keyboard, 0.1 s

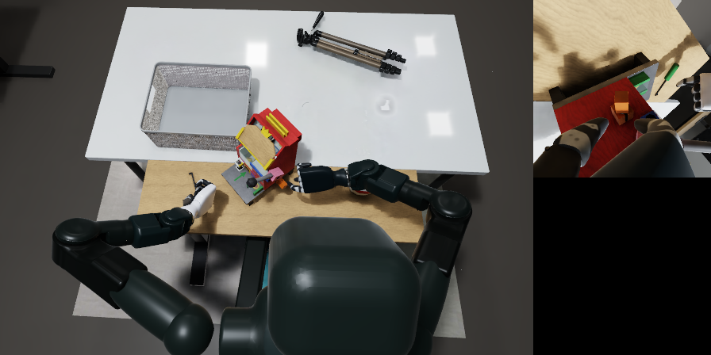R 64 995 407, -68 71 20, -68 -50 -53, 26, tips -30 58 214, -22 100 207, -28 67 143, -46 80 131, -69 90 130. L -243 1073 396, -28 77 58, 95 13 28, 32, tips 6 66 219, 1 118 214, 16 73 152, 34 84 140, 58 94 142. Camera 1137, -1 92 39, 100 1 0

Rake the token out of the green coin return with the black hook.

R> z7 L> a2 f1 w1 i1 j1 x3
